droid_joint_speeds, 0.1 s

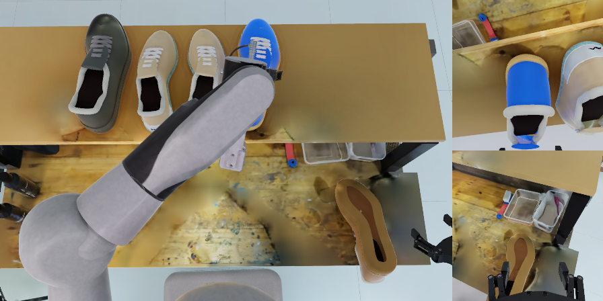R joints -68 43 108 -123 53 59 67, 249 -433 274, 75 30 -58, 37 -93 0, 69. L joints -137 -5 113 -45 -10 -51 -67, 549 -67 396, 56 -13 -82, 21 98 -2, 69. Camera 151 -7 1118, 31 -1 -95, -1 -100 0

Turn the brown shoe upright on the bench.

[0.00, 0.00, 0.00, 0.00, 0.00, 0.00, 0.00, 0.00, 0.01, -0.02, 0.00, 0.03, 0.00, -0.01, 0.00, 0.00]
